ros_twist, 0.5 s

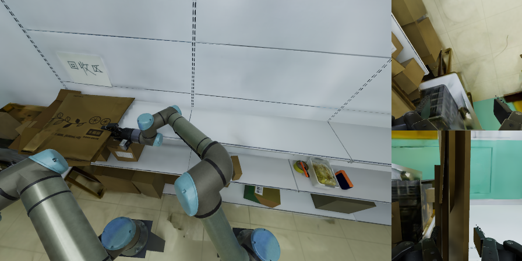R 442 517 543, 12 99 0, 1 0 100, 50. L 97 667 632, 20 43 -88, -92 40 -2, 87. Camera -56 1 1184, 65 2 -76, 7 -100 3

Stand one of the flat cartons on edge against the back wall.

right_twist: {linear: {x: 0.002, y: 0.016, z: -0.001}, angular: {x: 0.00, y: 0.00, z: 0.00}}
right_gripper: {position: 0.050}
left_twist: {linear: {x: 0.000, y: 0.000, z: 0.000}, angular: {x: 0.00, y: 0.00, z: 0.00}}
left_gripper: {position: 0.087}
